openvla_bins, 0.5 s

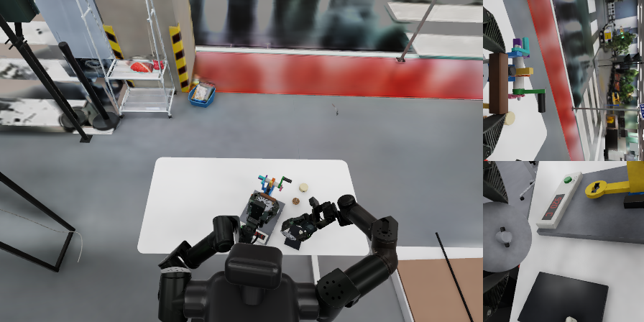R 219 370 1327, -67 56 49, 74 60 32, 84. L 124 163 1236, 42 -50 75, 89 41 -22, 74. Camera 1399, 2 -56 -83

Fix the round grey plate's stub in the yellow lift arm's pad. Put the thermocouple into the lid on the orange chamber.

128 128 128 128 128 128 112 131 136 135 126 129 123 87
